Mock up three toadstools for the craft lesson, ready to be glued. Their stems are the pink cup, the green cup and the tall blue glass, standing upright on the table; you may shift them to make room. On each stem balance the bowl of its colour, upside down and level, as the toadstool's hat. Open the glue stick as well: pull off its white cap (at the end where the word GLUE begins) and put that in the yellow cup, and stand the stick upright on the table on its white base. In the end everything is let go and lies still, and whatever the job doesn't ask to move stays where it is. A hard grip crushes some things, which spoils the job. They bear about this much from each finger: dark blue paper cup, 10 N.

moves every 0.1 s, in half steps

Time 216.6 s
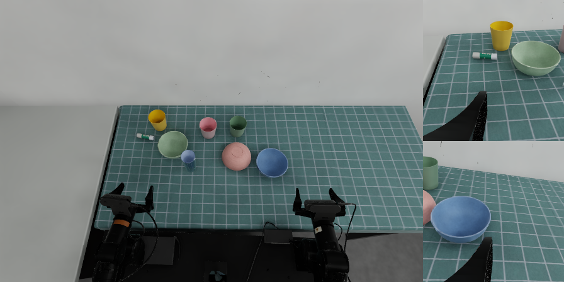C562 R588693301511536593598482495100 L436697307510535593599500489100

L496502506494496496500
L493506512485492491500
L487508523477484485500
L484502533475480479500
L484502541473478477500
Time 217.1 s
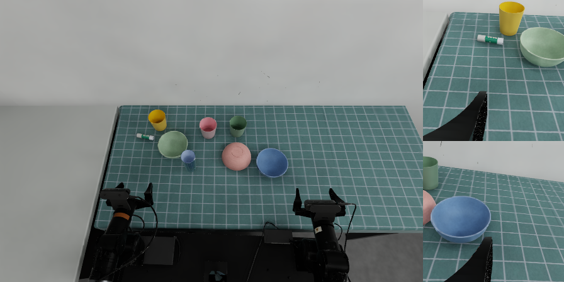C562 R588693301511536593598482495100 L434700309505549587600493498100

L486502545473476475500
L485504551473474475500
L483508557473472475500
L483512563473470475492
L483514565473470477492
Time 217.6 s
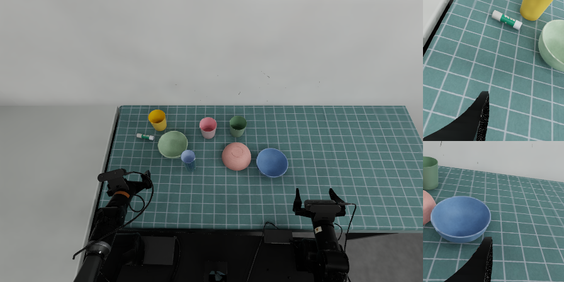C562 R588693301511536593598482495100 L431703319500567574595478520094

L482516569475470479486
L480518571475470479490
L480524573473470479482
L480528573471470480486
L480532573471466480480
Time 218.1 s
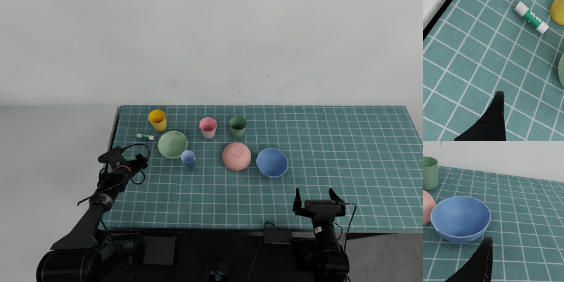C562 R588693301511536593598482495100 L427708333496580560587473541070

L480532575471464480487
L480532575471464482483
L478532575469464484489
L478532575469464486490
L480534573471464486495
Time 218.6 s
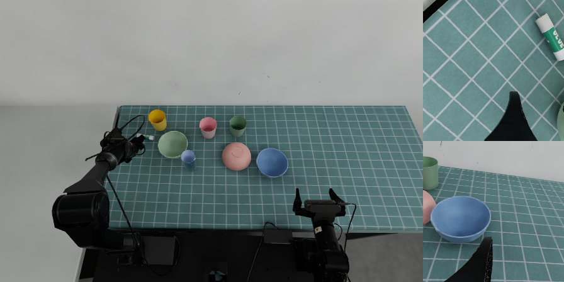C562 R588693301511536593598482495100 L422715351494592540568475568043

L480534571471462486500
L480532569471462486500
L482530567473460485500
L485528561475460485500
L492520538483470489500
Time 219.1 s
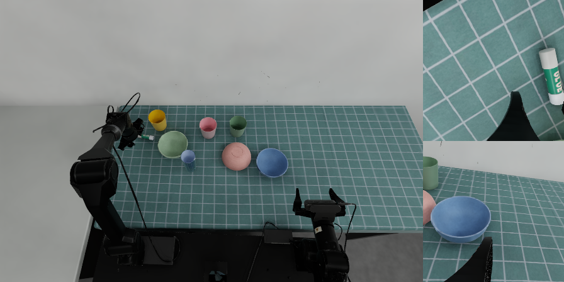C562 R588693301511536593598482495100 L418721365494597523549482585042

L494518530485474489500
L496516530485474489500
L496516532487474489500
L497514520489480491500
L499510516492484492500
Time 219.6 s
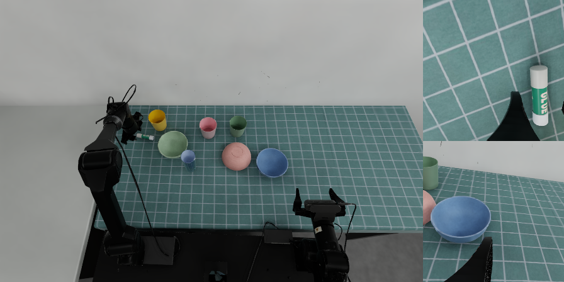C562 R588693301511536593598482495100 L416725373497599515533487594042

L499508514492484492500
L499506514492484492500
L499508512494486492500
L501508510494488492500
L501506510494488492500
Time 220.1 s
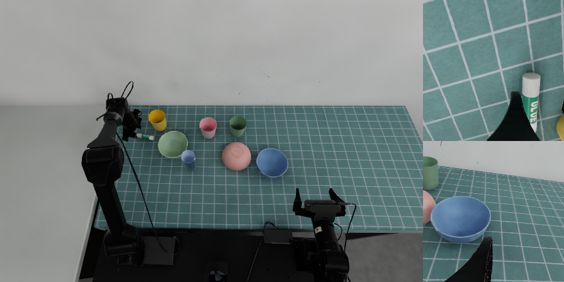C562 R588693301511536593598482495100 L416726377499599512524489596042

L501506510494488492500
L500504504496490494500
L502502500496494496500
L504500498
L504500498
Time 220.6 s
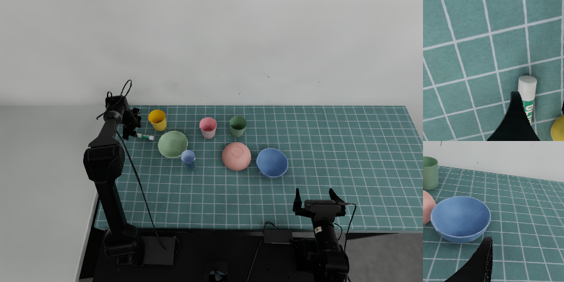C562 R588693301511536593598482495100 L415727378501599510520490597042

L504500498
L504500496
L504500498
hold
hold
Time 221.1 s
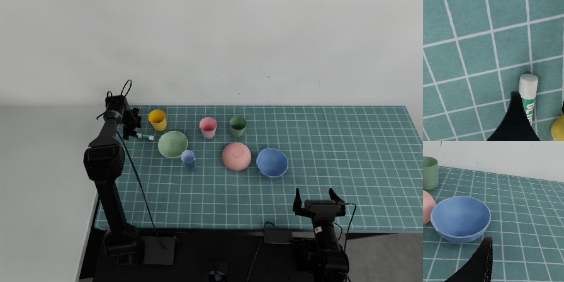C562 R588693301511536593598482495100 L416727378501600509519491598042

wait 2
L500508500
L500516498
L500528500
L500534498
L500534500
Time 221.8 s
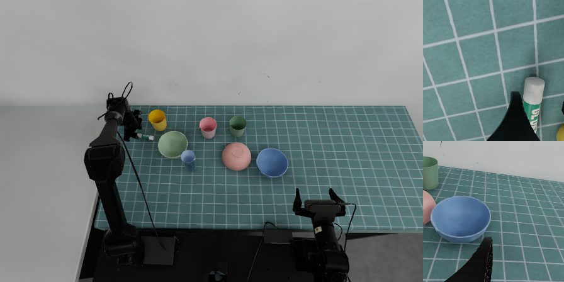C562 R588693301511536593598482495100 L416730377501600508519492598042

L500524500
L500520502
L500520502
L500522500
L500524500
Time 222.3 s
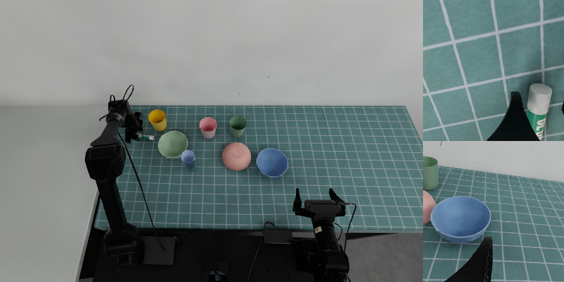C562 R588693301511536593598482495100 L416734377501600508519492598042

L500522500500498500500
L500516502500500500460
L500510500500500500460
L500506502502500500473
L500504502502500500482
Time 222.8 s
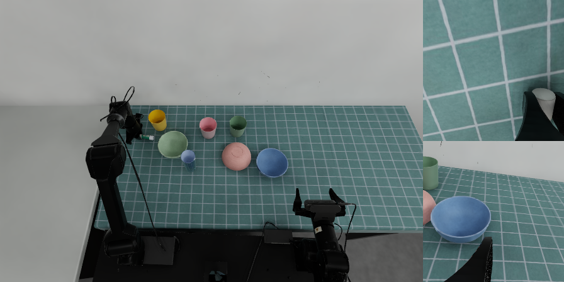C562 R588693301511536593598482495100 L416736377502600507518493598019

L500504502502500500482
L500504502502500500482
L500504502
hold
hold
hold
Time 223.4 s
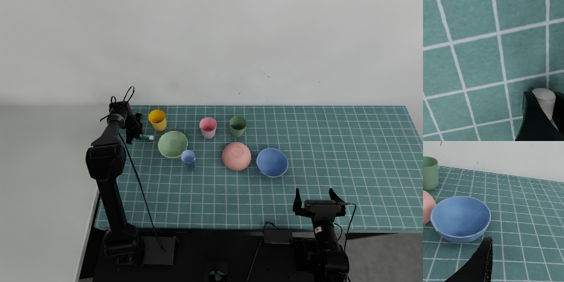C562 R588693301511536593598482495100 L416736377502600508518492598019

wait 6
L500488498
L500474498
R476494505492488502500 L504454492506512498490
R452488511484476503500 L509434487512524495490
R433480516478466505500 L515418485520534493490
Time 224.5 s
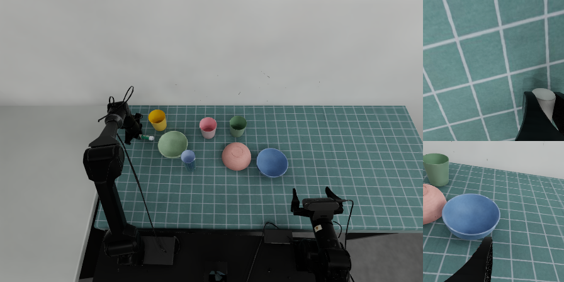C562 R584692302503541591599484504100 L417732375504599510524489596019

R425474518474462507500 L519414487524538493490
R423474518472462509500 L525416483526538495490
R425474518473464511500 L531418478526540495490
R421478520473466513495 L537420474526540495490
R417478520473468513495 L539422474526540495490
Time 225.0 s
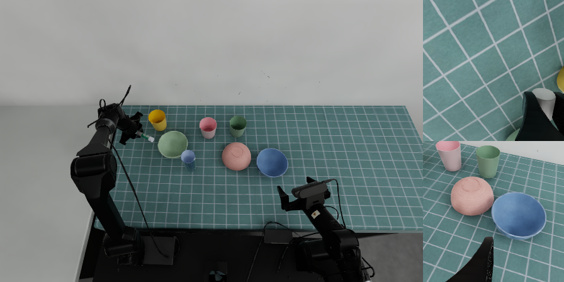C562 R570687306480555581596494529099 L422720371513597522545474585019

R437484515479476511500 L531438482520528495490
R435482516479478511490 L533440480520528495490
R429482516477476511490 L537438474522532495490
R441484513482480509494 L531446478520528497490
R437484513480480509488 L535442478522528497490
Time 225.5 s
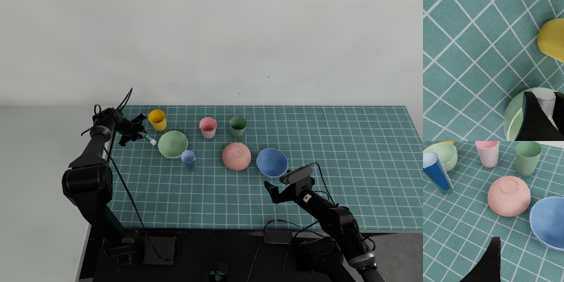C562 R555683309461565565589508545084 L430710366523592531561461569019

R429484516479478511488 L541438474524530497490
R439486513482480509494 L535446476520526497490
R433484514482480509487 L539444476522528497490
R425484514480476509488 L545442472526530495490
R437486511482480509494 L539448476522526497490
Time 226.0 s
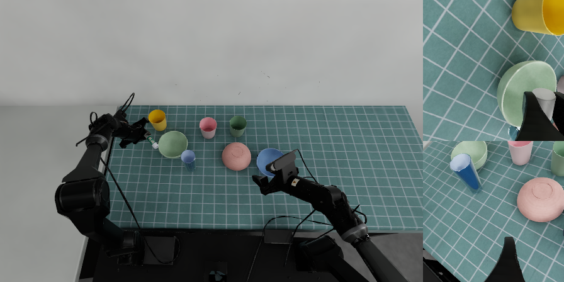C562 R541680313448569550581521555065 L437702360532587538571452551019

R435486512484480509489 L543444474524528497490
R427486512482478509489 L547442471526530497490
R438486509486480507494 L543450476524526497490
R434484510486480509491 L547446473526528497490
R426484510486476509492 L550442469530532496490
